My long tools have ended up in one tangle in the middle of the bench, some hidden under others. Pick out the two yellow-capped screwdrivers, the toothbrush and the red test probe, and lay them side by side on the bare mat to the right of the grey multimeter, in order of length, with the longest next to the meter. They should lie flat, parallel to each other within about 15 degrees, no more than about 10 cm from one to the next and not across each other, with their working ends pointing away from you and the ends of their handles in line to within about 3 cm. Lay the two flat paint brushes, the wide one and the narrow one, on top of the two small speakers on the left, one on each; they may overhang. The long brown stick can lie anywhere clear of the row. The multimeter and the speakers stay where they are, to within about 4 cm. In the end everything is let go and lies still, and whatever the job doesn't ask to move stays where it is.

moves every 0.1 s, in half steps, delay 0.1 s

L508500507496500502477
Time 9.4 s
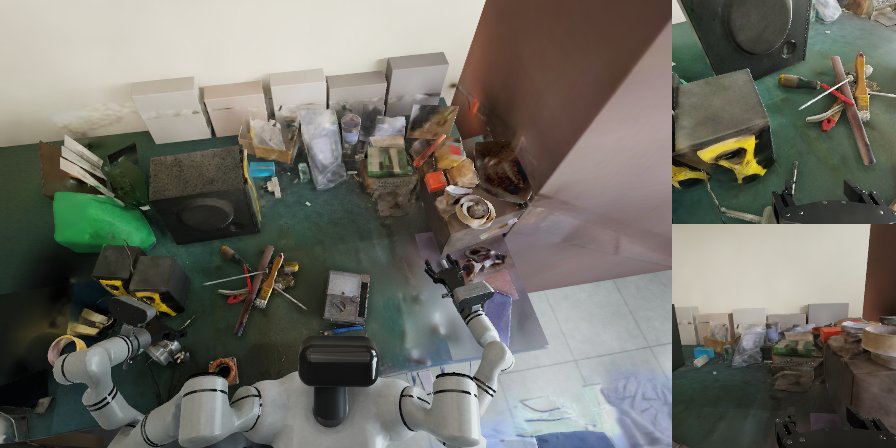C560 R579775380472528592596501529064e573765263 L395776330519585550593501463065e396745260

L518500513493502504477
L537500528486504507485e466466531
L547500539478504509500e454450551
L564494555480506510500
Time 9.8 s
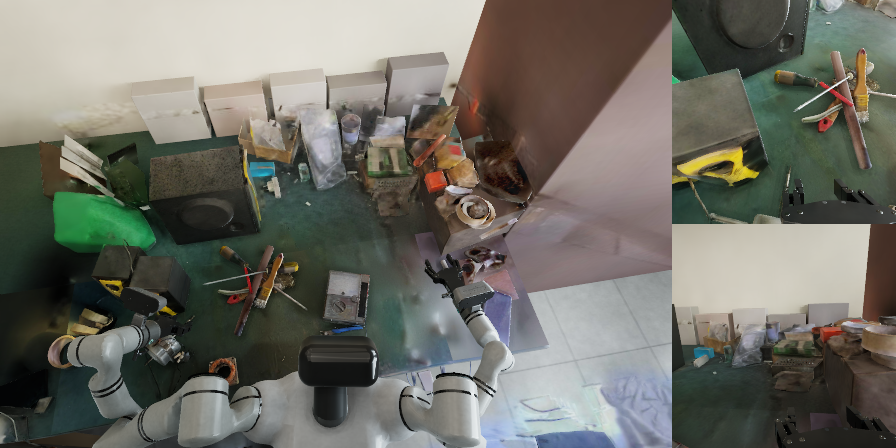C560 R579775380472528592596501529064e573765263 L401777333518589542593499464042e393742265

L575492567485506510500
L588494574488508508500e488456616
L591494577492506506500e498452614
L590492577497504506500
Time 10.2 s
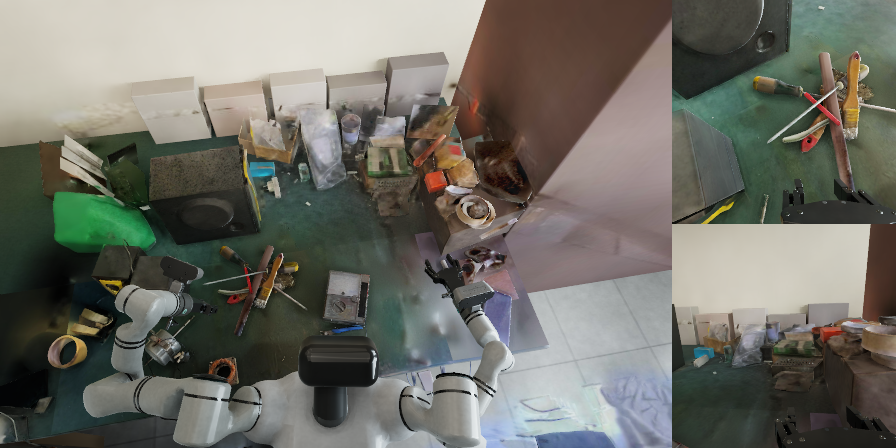C560 R579775380472528592596501529064e573765263 L417777346514594530593498462042e389734286

L592492578498504505500
L597494578496504502500
L599496577496504502500e558466603
L598496576496504502500e563464591
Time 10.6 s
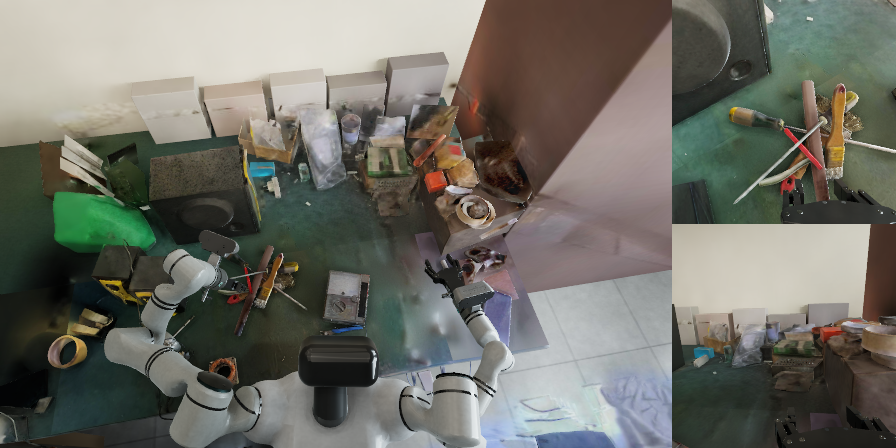C560 R579775380472528592596501529064e573765263 L435777361511596526592500462042e397728308

L594492573
L581494561498502501500
L570496549
L550498535
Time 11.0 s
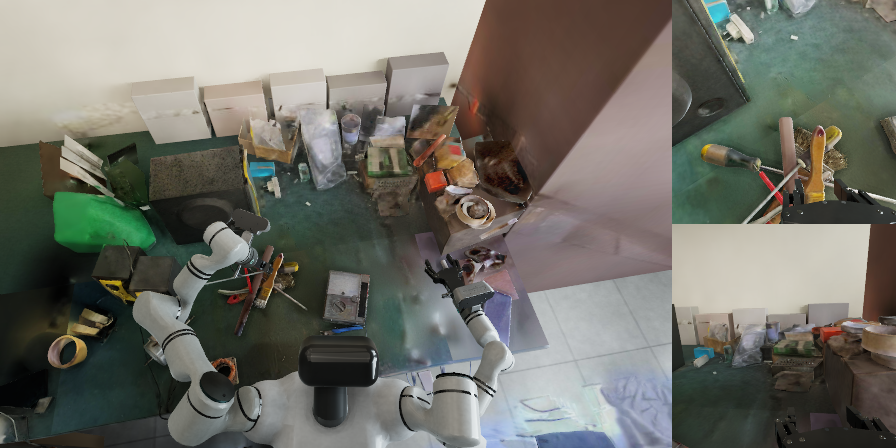C560 R579775380472528592596501529064e573765263 L451776374510597524592500461042e410723322

L537498524
L516500510
L506500503
hold
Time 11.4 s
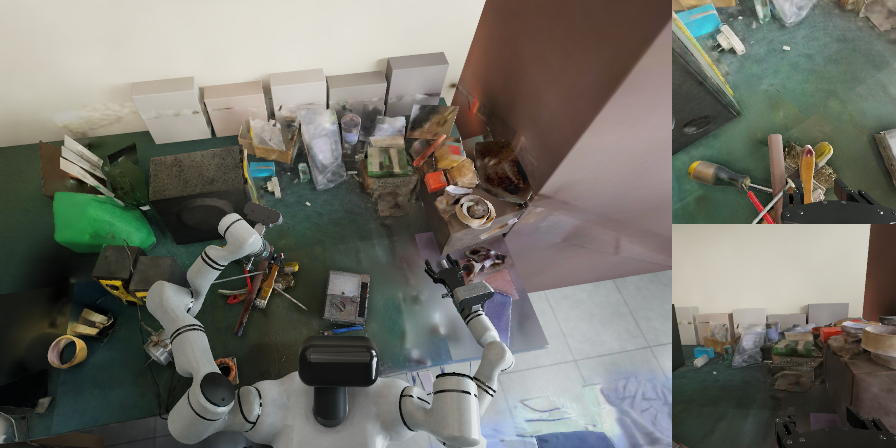C560 R579775380472528592596501529064e573765263 L457776378511596524592500460042e415721326

hold
L501510502
L503520505
L505538509499500503500
L506550512
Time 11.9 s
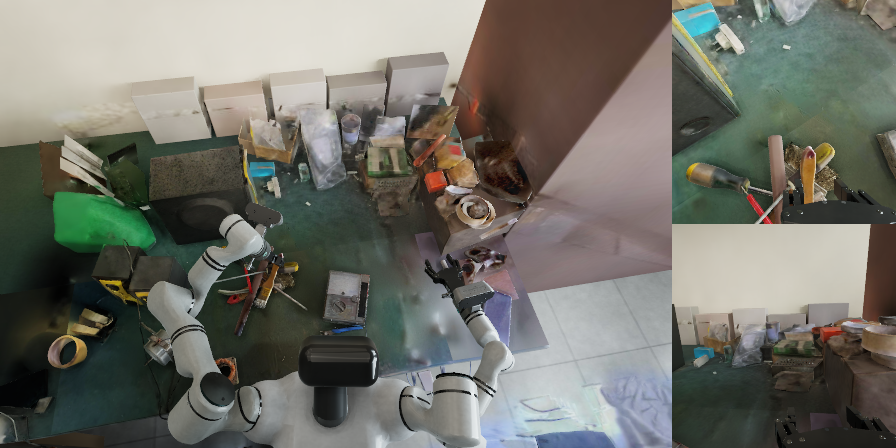C560 R579775380472528592596501529064e573765263 L457779379510596524592500460042e416723326

L507554510499500503500
L506552511
L506540508
L503530505
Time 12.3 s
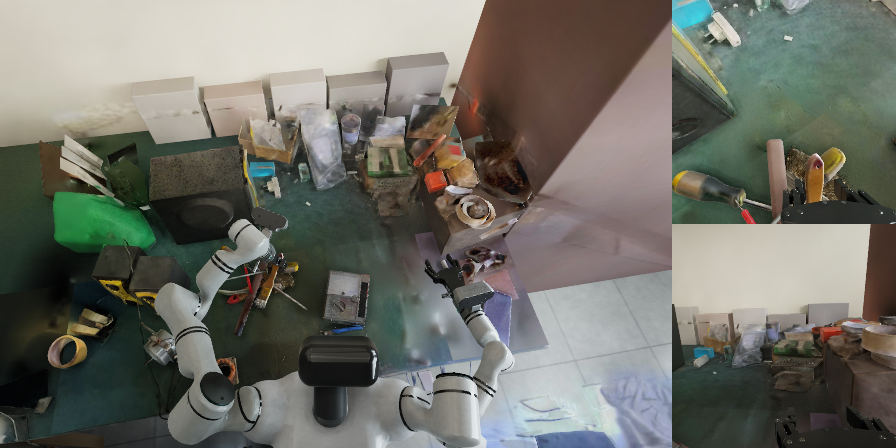C560 R579775380472528592596501529064e573765263 L458788382509597524592502460042e418727326

L502522504
L502520504
L503512501
L502506499
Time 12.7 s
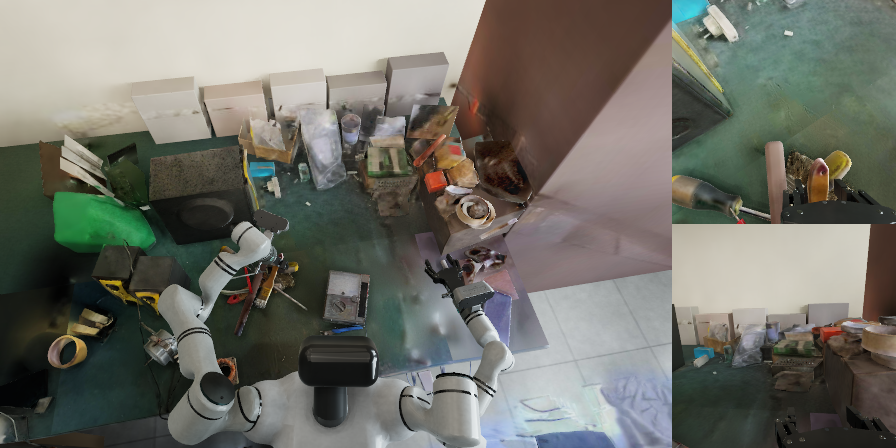C560 R579775380472528592596501529064e573765263 L459793383509597524592502460042e419729325

hold
hold
hold
L500502500500500500460
L500500500500500500460
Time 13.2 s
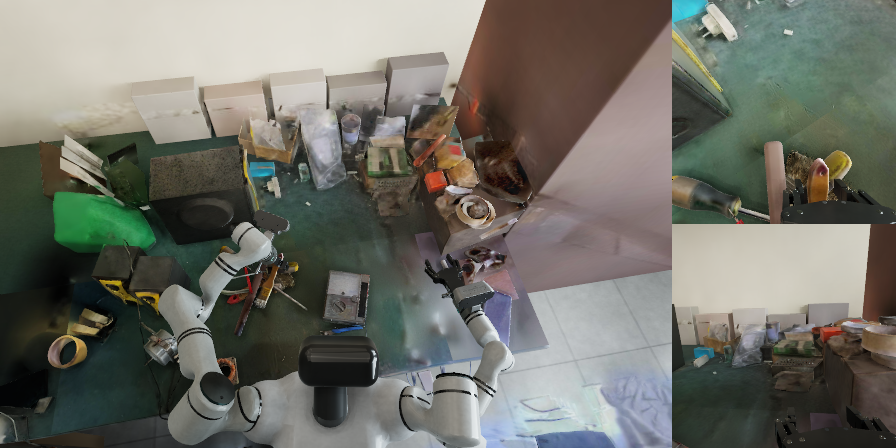C560 R579775380472528592596501529064e573765263 L459793382509597524592502460036e419729325

L500500500500500500470
L500500500500500500479
L500500500500500500479
L500500500500500500479
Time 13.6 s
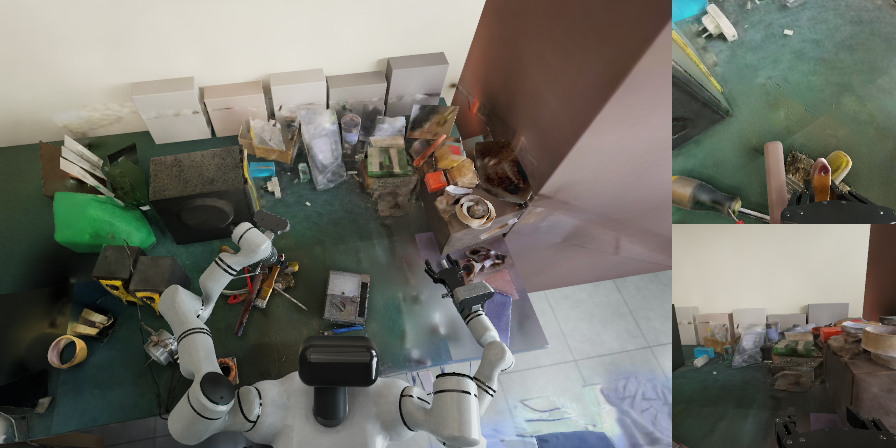C560 R579775380472528592596501529064e573765263 L459793382509597524592502460022e419729325

L502492499
L504484500
L510472502
L511464503
L517452502
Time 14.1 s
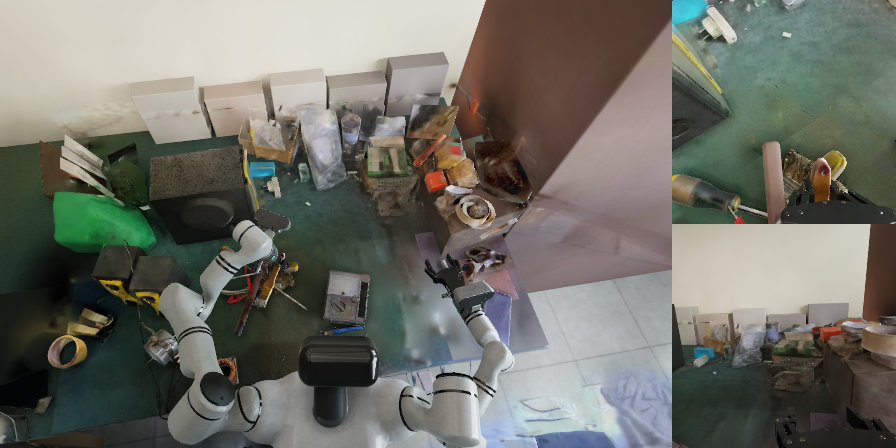C560 R579775380472528592596501529064e573765263 L460790382509597523592502460022e420727326

L522442502
L533428503
L538420503
L538424503
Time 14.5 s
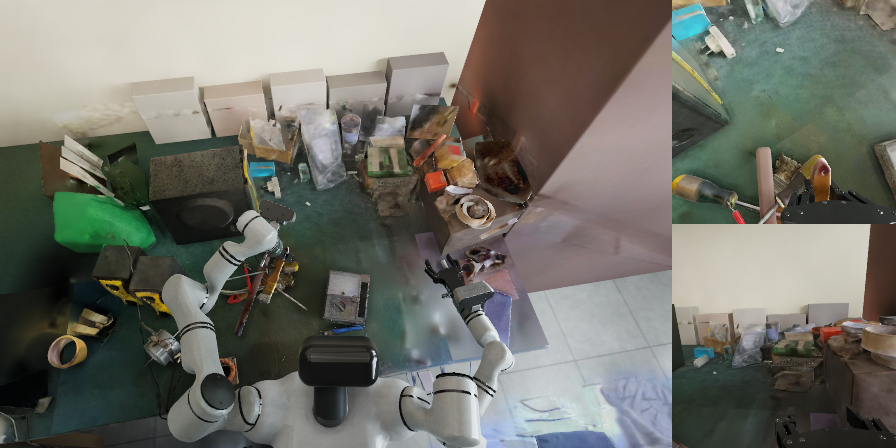C560 R579775380472528592596501529064e573765263 L465778382508597523592501461022e424721330

L533436503
L523454501
L517466502
L505482502
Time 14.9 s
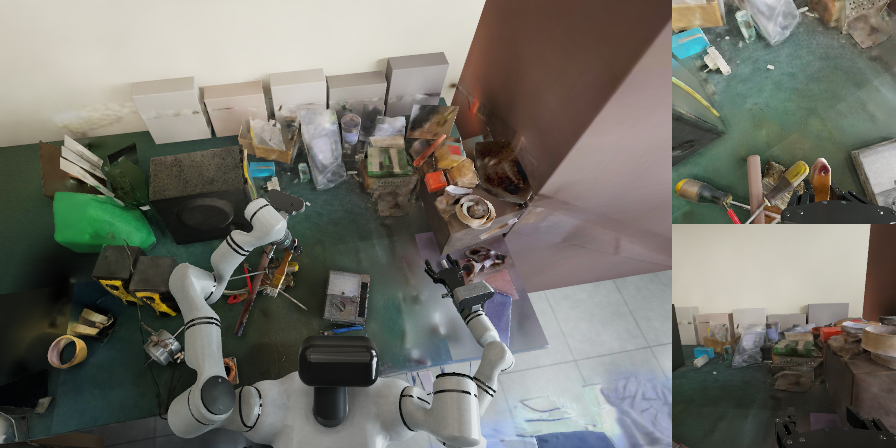C560 R579775380472528592596501529064e573765263 L471767382509597524592502460022e429713333

L503492501
hold
hold
hold
R487502500500496496475 L487494497501506502490
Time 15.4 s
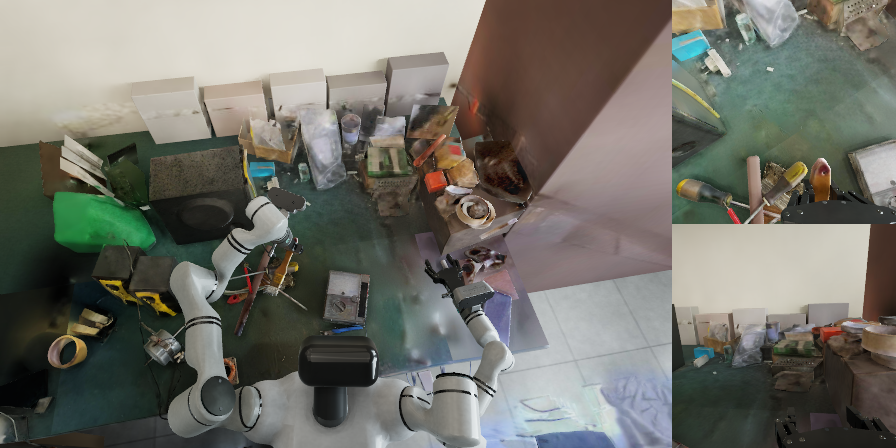C560 R579775380472528592596501529064e573765263 L472766382509597524592502460022e429712333

R472502499499492494475 L475490495502512504490
R443504498498484488483 L451482492499522507490
R422504498499478480500e528490488 L433476488498532510490
R394506496498468474500e538488491 L409468484499542512490
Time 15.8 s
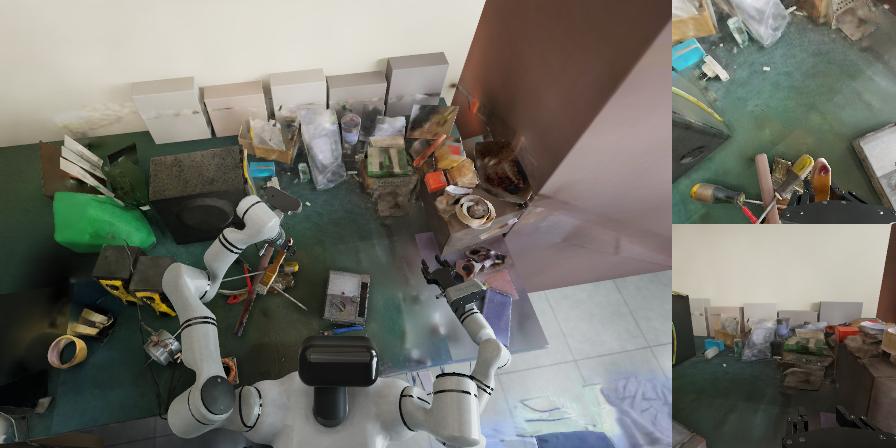C560 R571776380467531589593495536040e573765263 L465763381508597523585505448022e425710332

R391510493497466468500 L393464481498550514490
R378508495499464467500 L383462479498550514490
R372506496499462467500e528494546 L383460477498552514490e425450460
R370508497497462468500e535492563 L381464478498552514490e430448455
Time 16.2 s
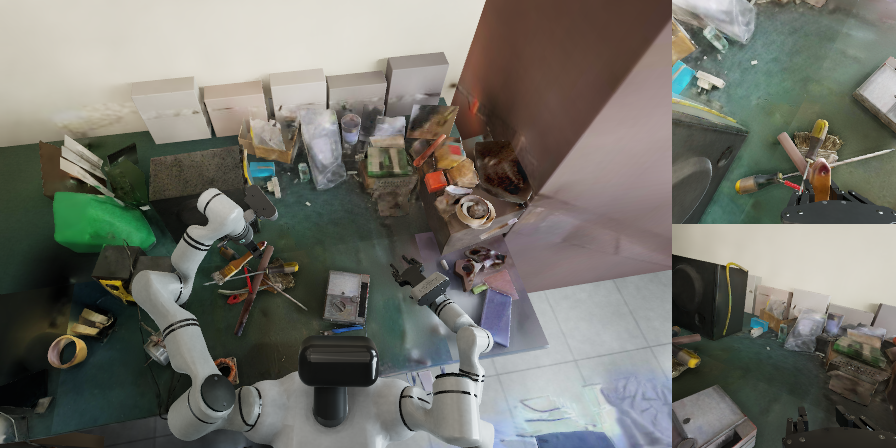C560 R547778379454541578578478558039e578764267 L445757377507598519557512419022e412705327

R376506499500462464500 L382464480499550516490
R375506497500460466500 L383472477499550516490
R370504497499460467500 L384478477499552516490
R370506497499462467500 L383484477498552514490
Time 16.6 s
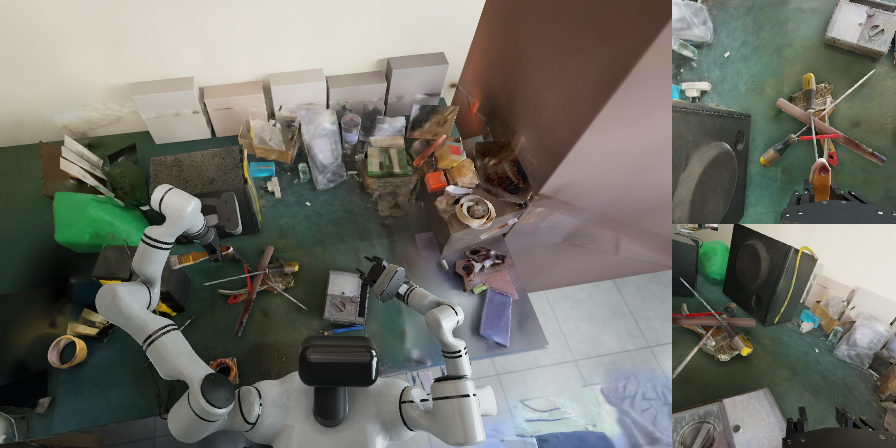C560 R521781378446555563553464577039e580762283 L422750372502599516518516403022e401697319

R368504496499460467500e473458631 L384488477498552514490
R368506496499460467500e462442632 L384492477499550516490e464472451
R372502501500460466500 L384496477499550516490e469474453
R372502496500462469500 L382502476499552516490
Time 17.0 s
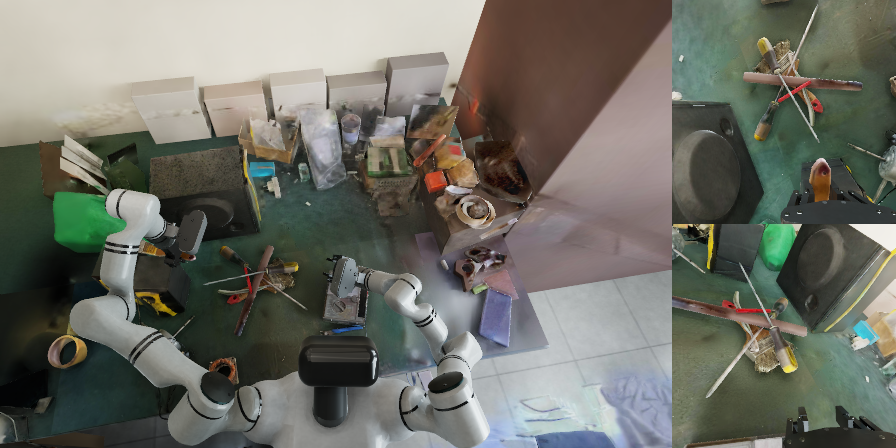C560 R495783377445569547521457588039e573753308 L399749368498599515474514404022e393692310

R368502492500462469500 L383510475498552514490
R385504492500466473500e408414575 L383516475498550514490
R401500491500470478500e416414555 L383516477499550516490
R435498500501480484500 L387522477499550516490
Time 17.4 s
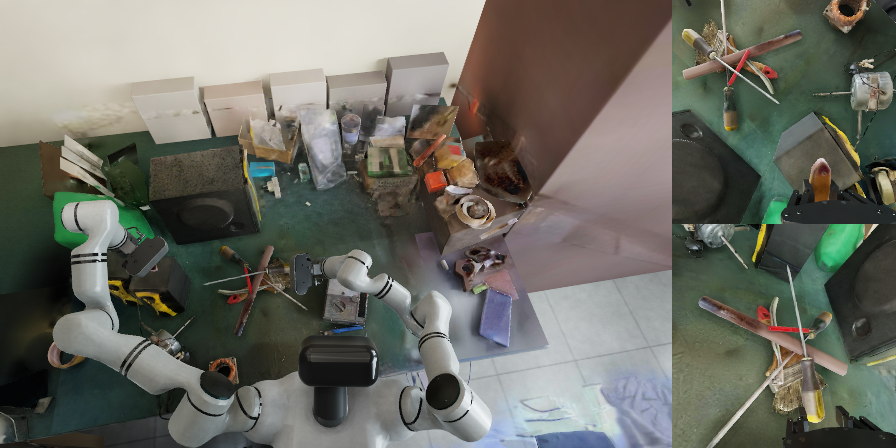C560 R471785376451581533490458590039e555739325 L376751363494598516436509423022e389691303

R452496498499486489500 L393528476499548516490
R476500497499494494500 L418538481499534512490
R490498498 L438546485499522507490
Re510488506 L471548492499512503490
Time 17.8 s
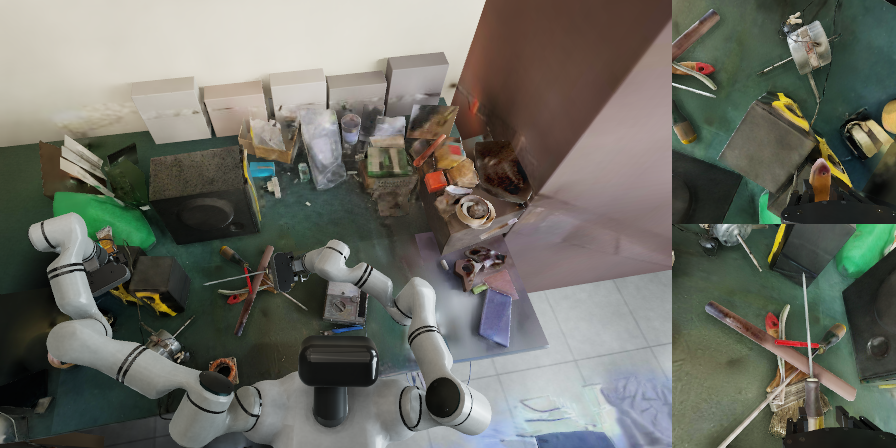C560 R463784376454584529480459589039e546730329 L357757359489598519415501447022e386693299

Re512486510 L491544496
R499494503 L501532502
R498496501 L500526500
L501514502
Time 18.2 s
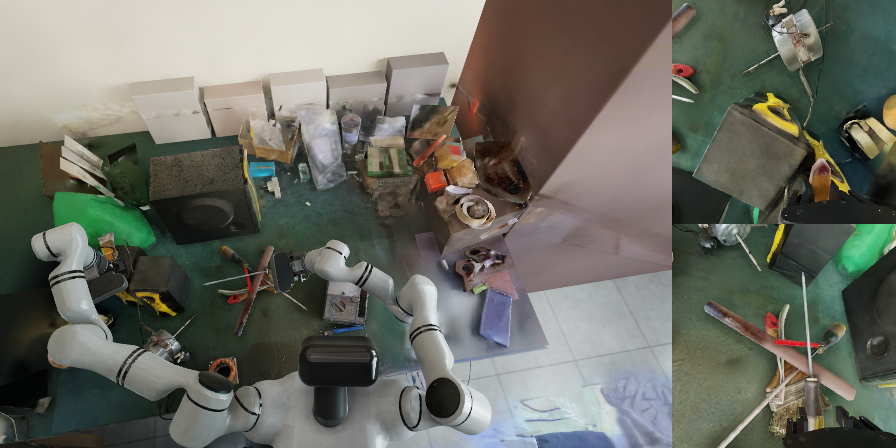C560 R463784376454584529480459589039e547729330 L355764359489598519413500450022e385696298

L500506500
hold
hold
hold
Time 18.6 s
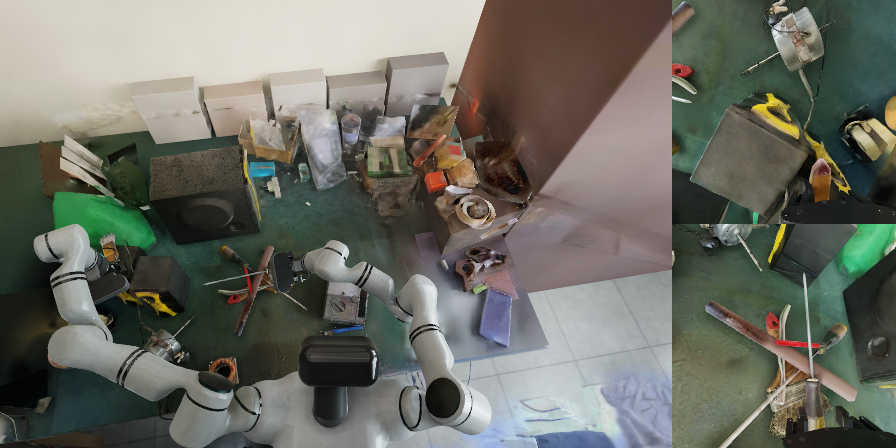C560 R463785375454584529480459589039e547729330 L355765359489598518413500450022e385697297

hold
R495508503 L501502502500500500514
R492516506 L500502500500500500514
R483532511 L502490499500500500512
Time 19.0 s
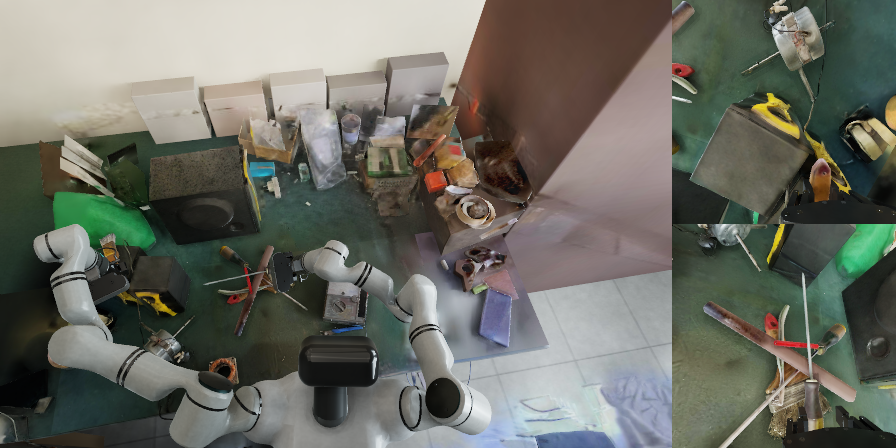C560 R463785376454584529480458589039e546729329 L355765359489598519413500450027e385697297

R476542515499500503500 L503480496
R472546512 L503460494
R476546510e473492496 L506446490
R479534507e475486499 L511432487
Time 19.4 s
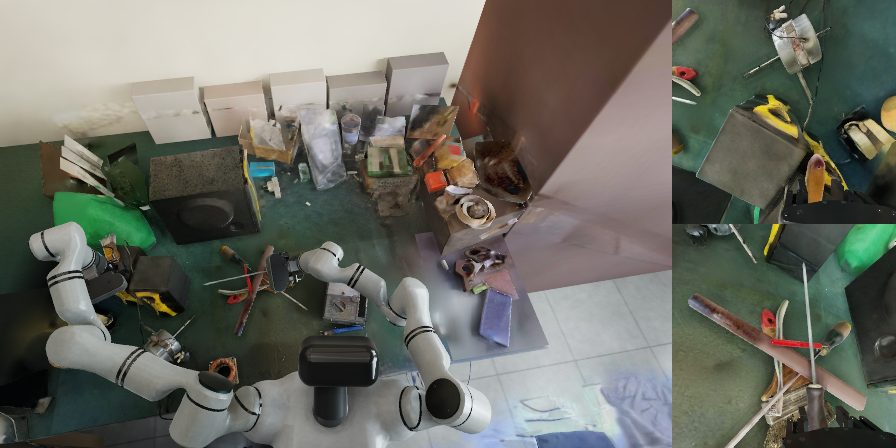C560 R458793379453584529481458589039e542730328 L355761357490598518413500450034e385695297

R484522508 L517424480
R488518506 L522432477
R489518501 L523444475
R493510499 L518464477
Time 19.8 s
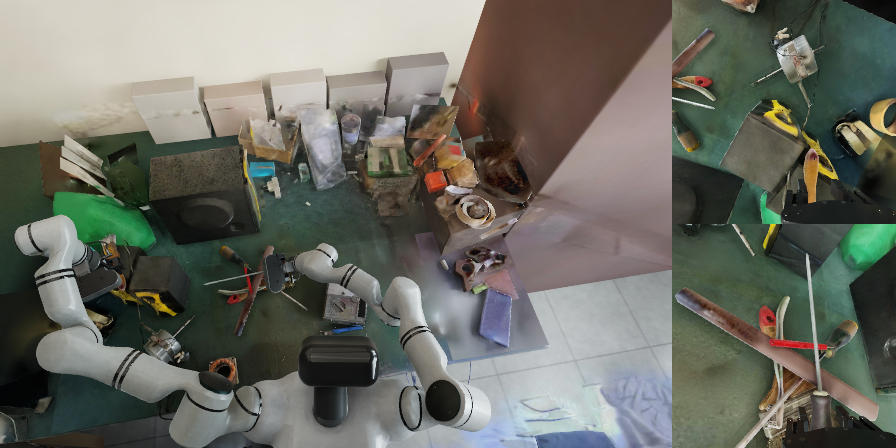C560 R455798381453584529480458589039e538728327 L359747354490598519413501450034e385688294

R496504497 L510476481
Re500490504 L504490491
Re501490506 L500496496
R505500504
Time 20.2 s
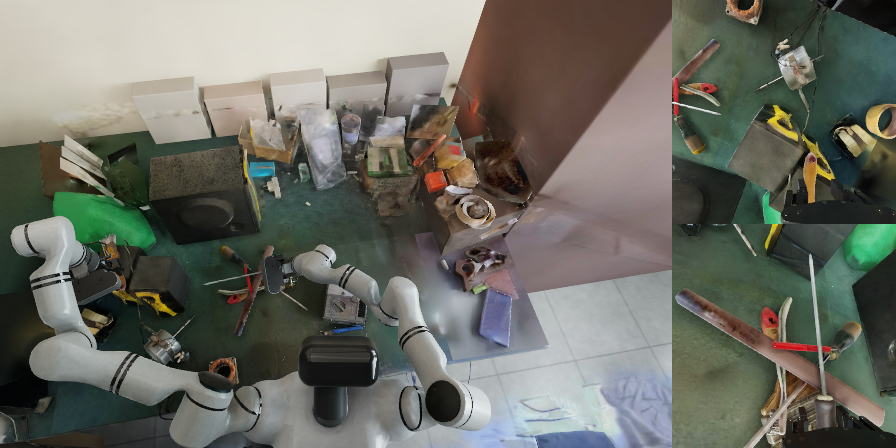C560 R454799380453584528480459589039e537728327 L361743351490598519413500450034e385686291

R504502503
hold
hold
hold
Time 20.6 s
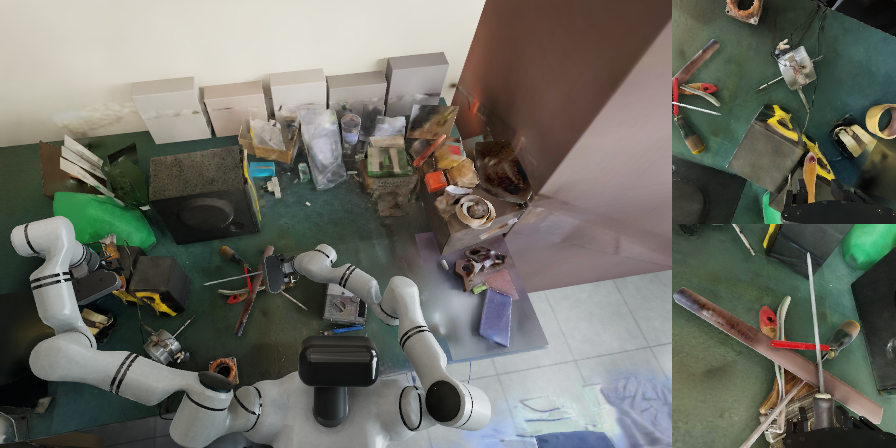C560 R455799381453584529480459589039e537727328 L361743351490598519413500450034e385685291

hold
hold
R500500500500500500461
R500500500500500500461
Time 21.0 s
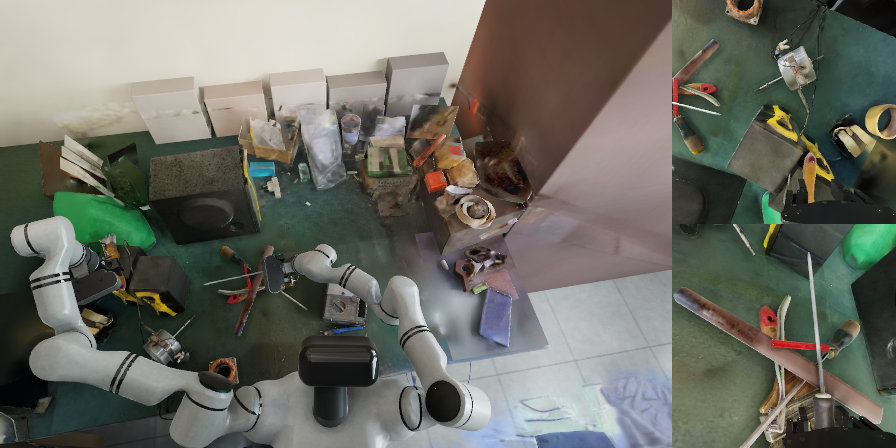C560 R455799381453584529480459589033e537727328 L361743351489598519413500450034e385685291

R500500500500500500474
R499500498499500498478
R499500498499500498478
R499500498500498500478
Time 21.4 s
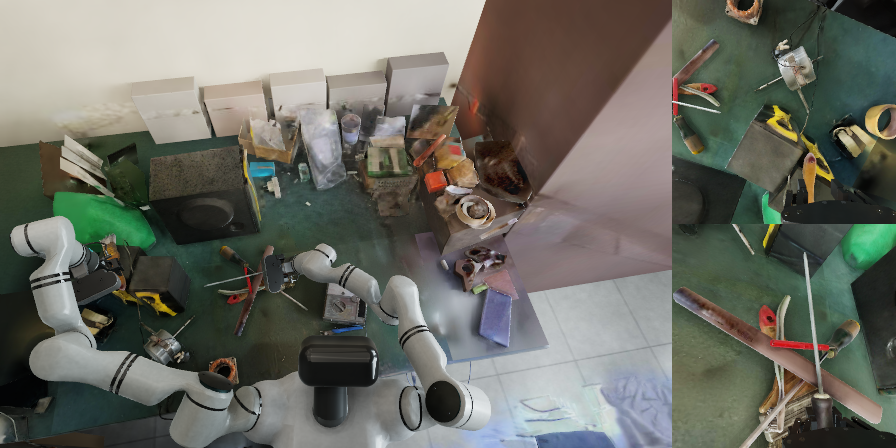C560 R455799381454584529481459589023e537727328 L361743351489598519413500450034e385685291

R502492499
R504484498
R505474502
R508468503
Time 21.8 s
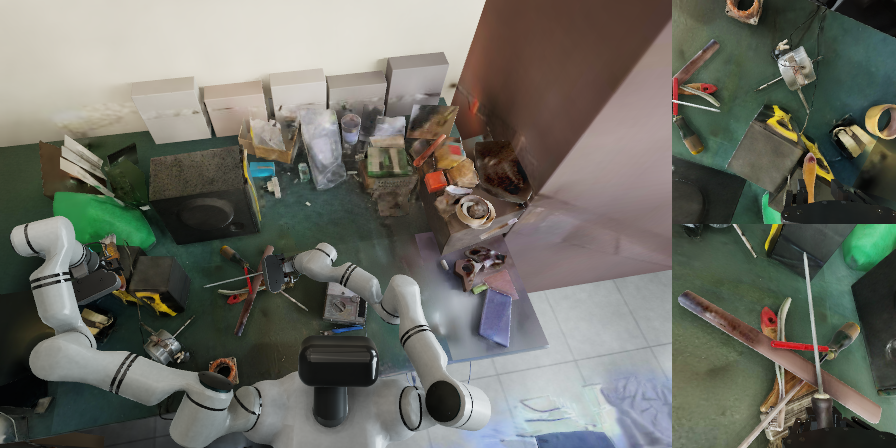C560 R455797380453584528480459589023e538726328 L361743351489598519413500450034e385685291

R513456504
R516446505
R521442505
R522442504e530464518
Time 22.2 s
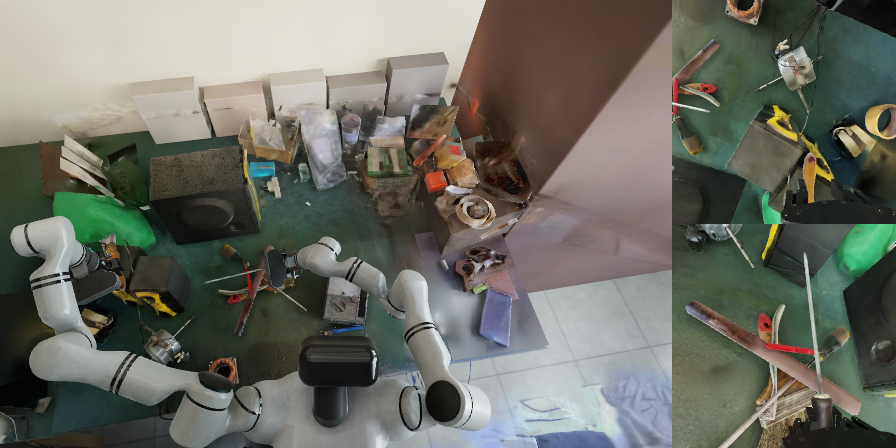C560 R458788380453584528480459589023e542723331 L361743351489598519413500450034e385685291

R518456504e523470513
R513468507
R504484503
R498492501
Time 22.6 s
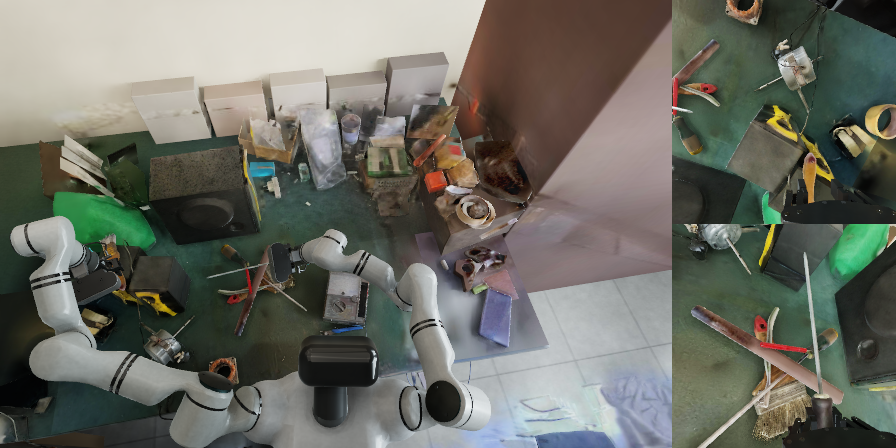C560 R461781381453584528480459589023e546719333 L361743351489598519413500450034e385685291

R497496499
R497496499
R498496501
hold
hold
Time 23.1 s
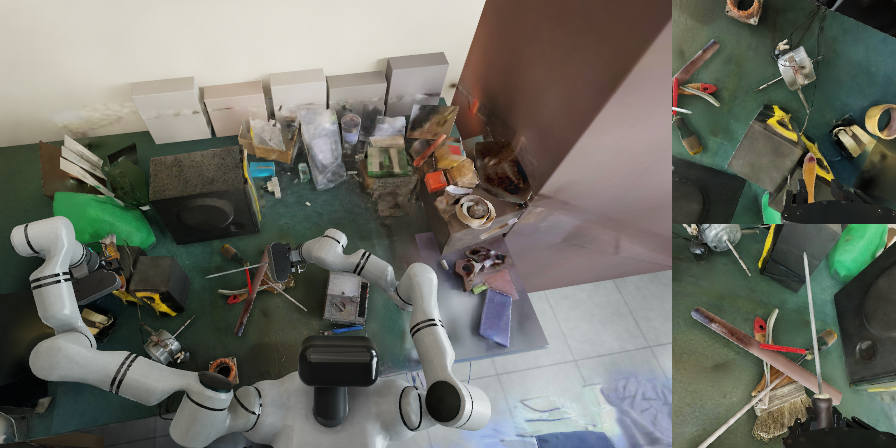C560 R461781380453584528480459589023e546718333 L361743351489598519413500450034e385685291

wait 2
R512500496498506501490 L513500504499504498494
R520500492497512499490 L524500508497508495494
R542502485495522498490 L552504518495516491500
R557502480491530500490 L571508524492522488500
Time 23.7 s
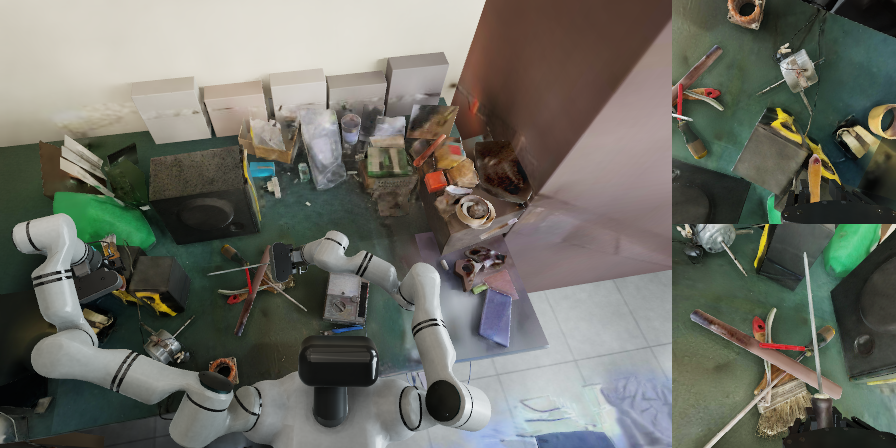C560 R464780379455584530486461591023e549719333 L365743352492598518412501453030e386686293

R581504474488538499490 L593526533494522489500
R596506468487546500490 L605542538495516491500
R603508465485550501490 L610558538496514493500
R608512465484552499490 L608564539497512495500
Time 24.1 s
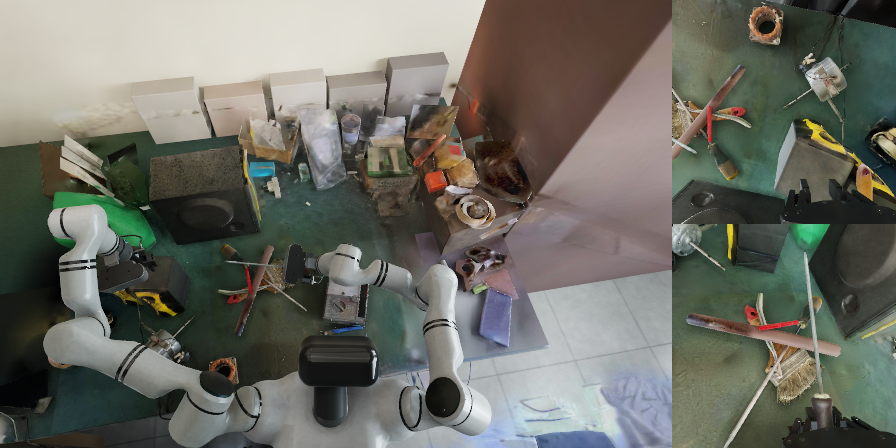C560 R479780372463587533516470594023e559721333 L383749358500599514407505464029e388690300

R608514465484554499490 L610570538497510495500
R605514464484554499490 L607570537497508495500
R606516461482554500490e542534481 L607570537498508496500
R605518459483554502490e542538476 L607570537498506496500
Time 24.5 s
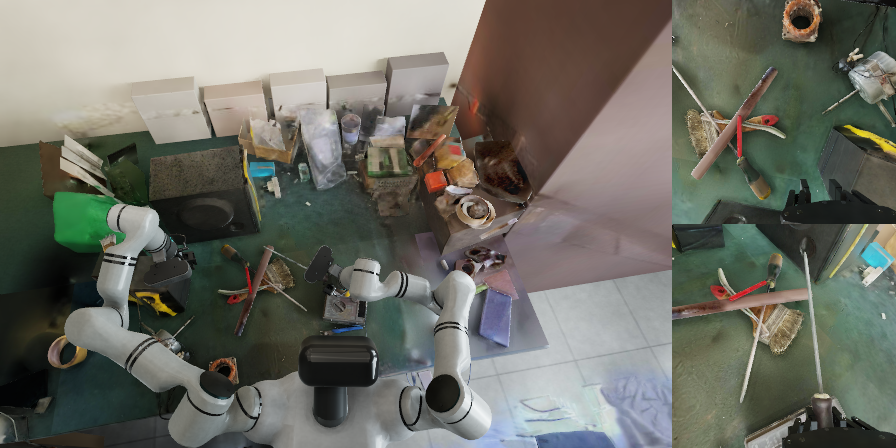C560 R501783365476591534552482584023e569725331 L404762365503599512406506468029e391699308

R604522457482554500490 L609570536500506496500
R602520458482552500490 L606570535501508497500
R603520460482554500490 L592560529499508498500
R606524456482554500490 L581550526498506496500
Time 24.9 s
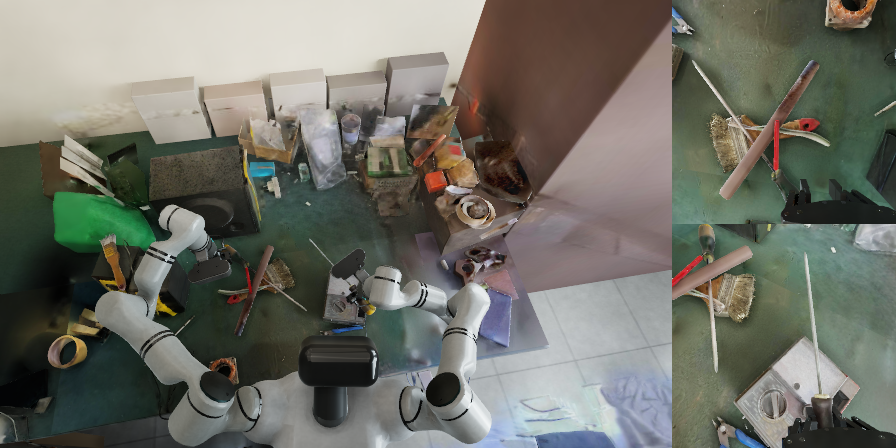C560 R521786357488595529581492559023e578731326 L423776372504599511405508471029e398707317

R606526456482554500490 L558536520
R605528455483554502490 L542526512
R600532457483552502490e568504453 L521512505
R593536458482548500490e567496452 L510504502
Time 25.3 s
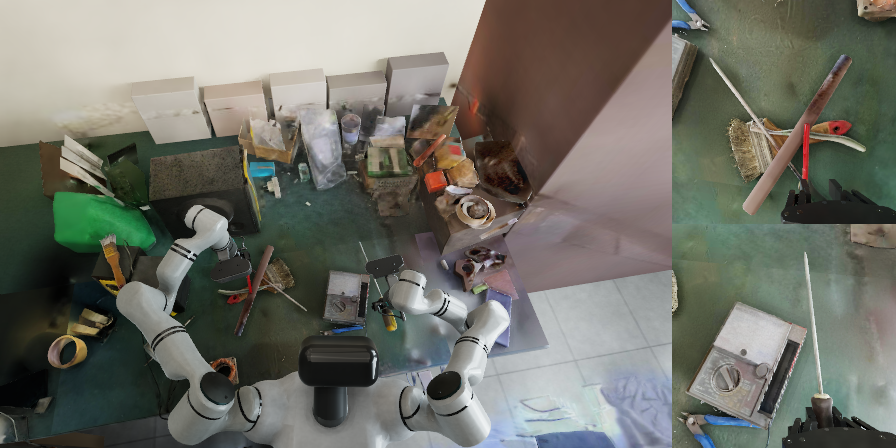C560 R542791348496598521597499524023e588736318 L433782376506599511404508473029e404711322

R571542472488536499490
R550548479491526500490
R523546488496512500490
R511540494
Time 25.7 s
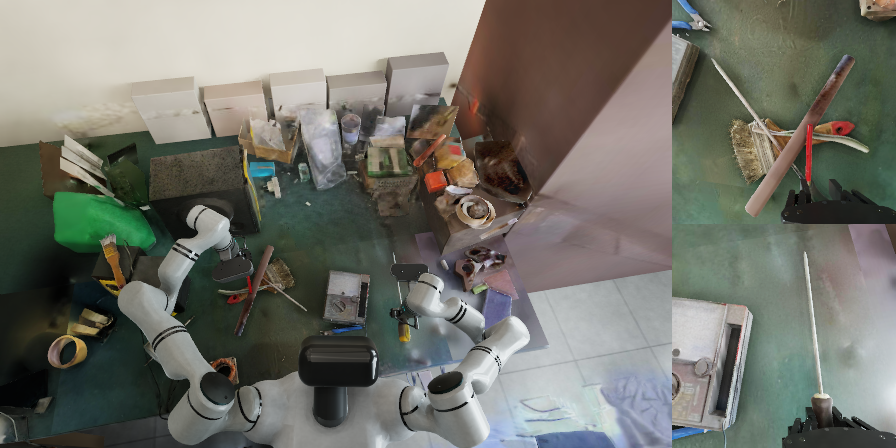C560 R554800343500599514600500501023e597737310 L434783376506599511404509473029e404711322

R499530498
R498524496
R498514496
R499506498
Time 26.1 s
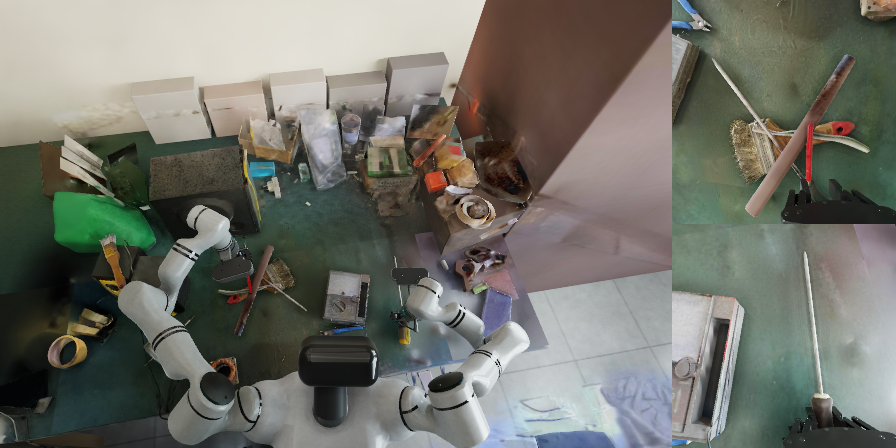C560 R555805343500599513600500501023e598740307 L434783376506599511404509473029e405711322

R502502499
R499502498
hold
R499502498500500500514 L499510503
R499502498500502500514 L499520503
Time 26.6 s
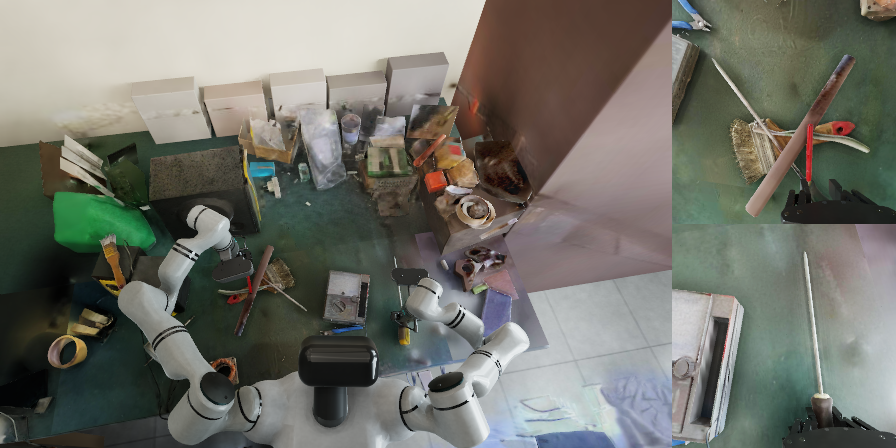C560 R555805343500599513600500501023e598740307 L434783376506599511404509473029e405712322

R499488498500502500512 L499540503
R500476496 L500554504501500502500
R504452495 L502556504
R508436494 L504554503
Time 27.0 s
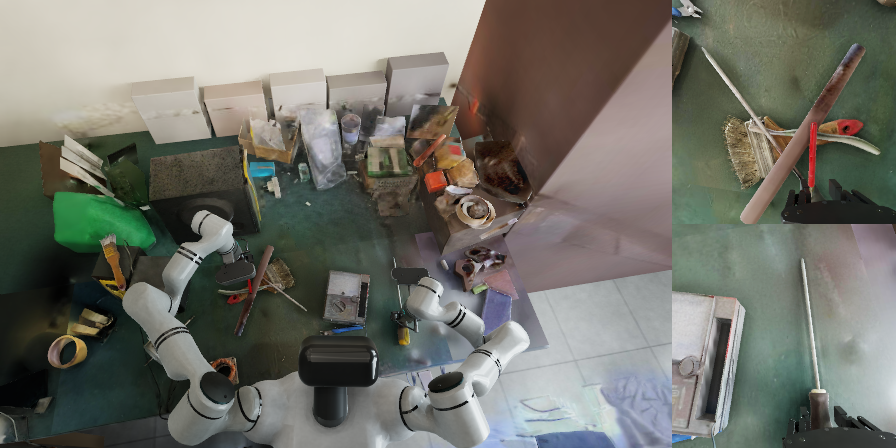C560 R555802342500599513600500500035e598738307 L434791377505599512404508473029e405716322

R538426503 L501542502
R566424511e558422490 L502532499
R596428516e572412469 L500524500
R609430520 L500522500
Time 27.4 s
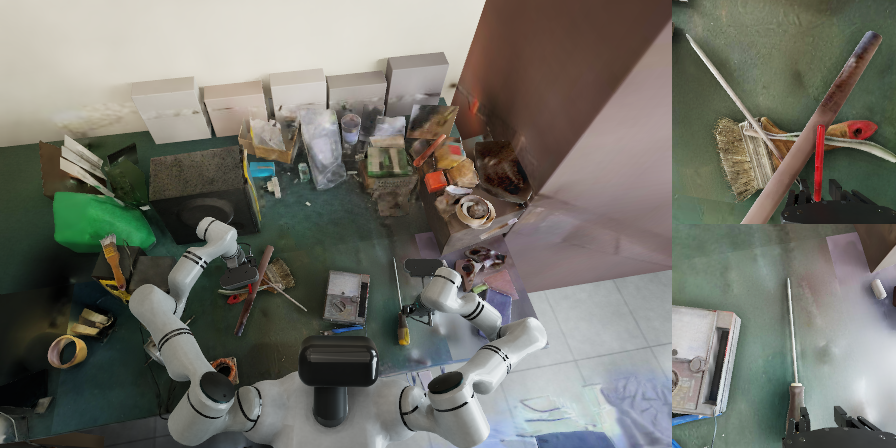C560 R563788343499599513600501501035e604728308 L435798378505599512404508473029e407720322

R616438519 L499512498
R614442520 L499504498
R611446519
R608446518e526438464
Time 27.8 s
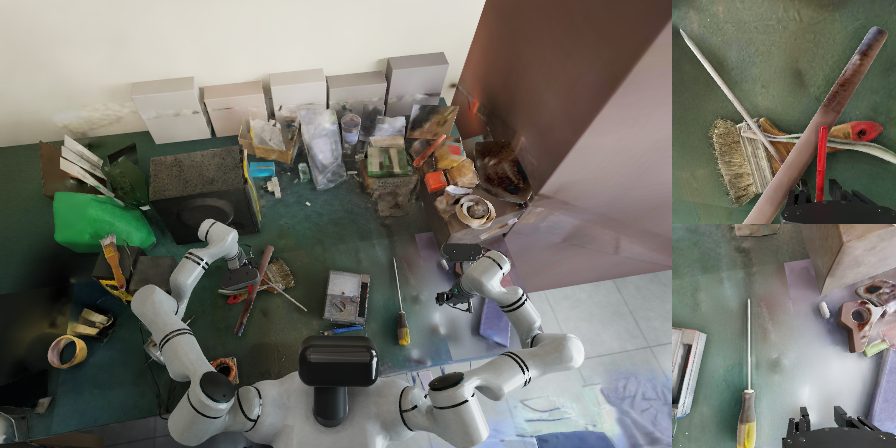C560 R585775347500599513600500502035e614716299 L435800378505599512404508473029e407721322

R591454516e519442472
R578458516
R553470511
R538480508
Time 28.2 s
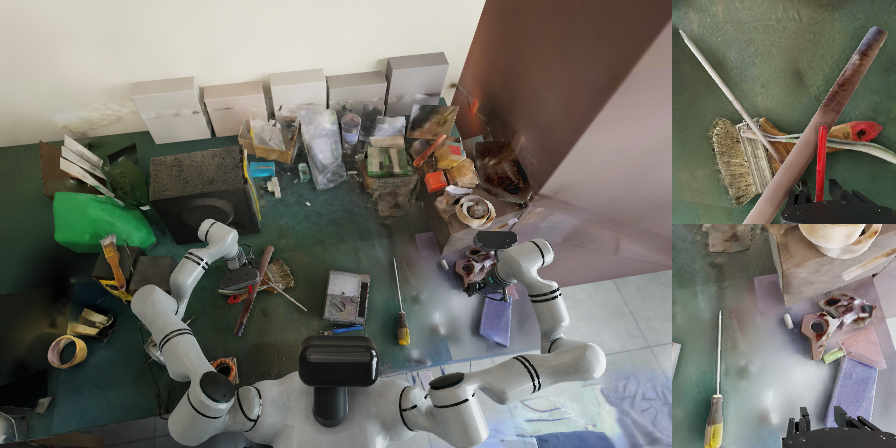C560 R602767350500599513600500501035e618706295 L435800378505599512404508473029e407721322

R517490502
R505494502
hold
hold
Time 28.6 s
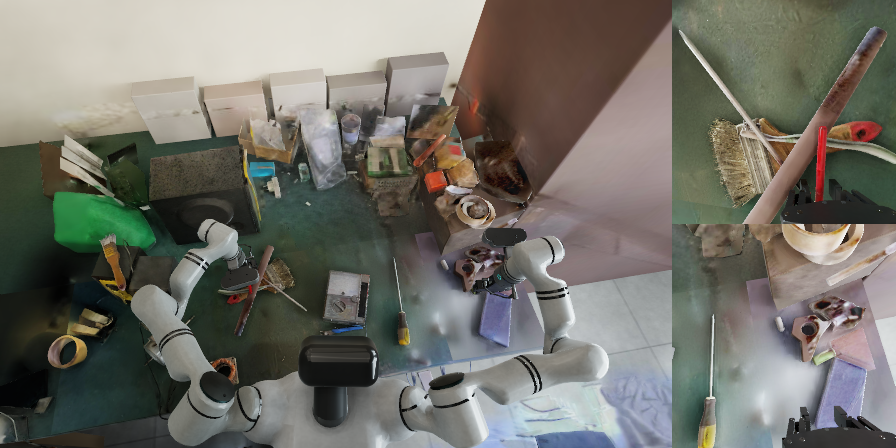C560 R606765351500599513600500500035e618705294 L435800378505599511404508473029e407721322

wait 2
L500500500502500499471
L500500500502500499471
L501500502500500500482
L504500503500500500493
